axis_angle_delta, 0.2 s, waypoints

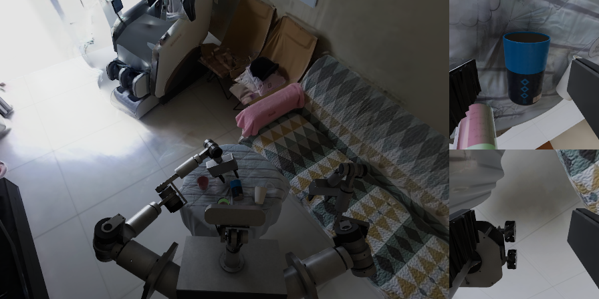R 348 -441 175, 1 2 -100, 0 -100 -2, 72. L 474 0 118, -8 -37 -93, 21 -91 34, 72. Camera -170 28 1333, 56 1 -83, 3 -100 2

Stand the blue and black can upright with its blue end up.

right position: 0.0 0.0 0.0; gripper: 7.1
left position: -0.1 -0.8 -1.3; rotation: 0.09 0.03 -1.00 1.0; gripper: 7.2
